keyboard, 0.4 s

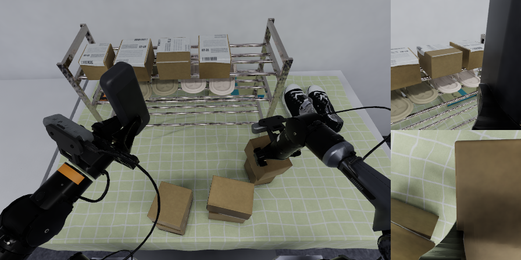R 217 593 308, -5 99 16, 96 0 27, 78. L -143 329 262, 51 0 86, 86 -1 -51, 24. Camera 749, -3 82 58, 100 3 0

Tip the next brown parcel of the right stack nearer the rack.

R> a1 r3 w2 i15 q1 j5 x2 L> x24
